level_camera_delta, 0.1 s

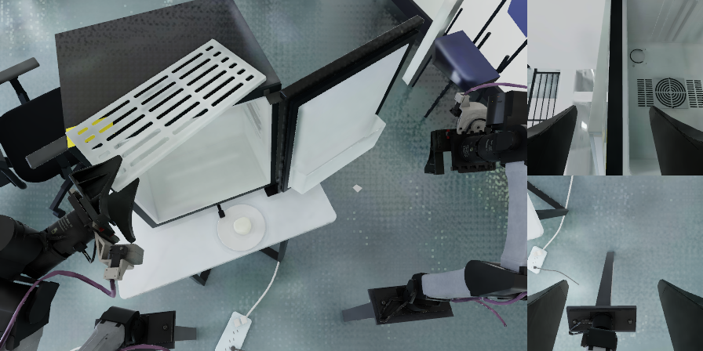R 452 654 371, -5 88 48, 100 1 9, 87. L -244 472 251, 74 0 67, 2 100 -2, 70. Camera 965, 0 88 47, 100 0 0

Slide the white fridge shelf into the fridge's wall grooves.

R500500500 L495487501504480500500
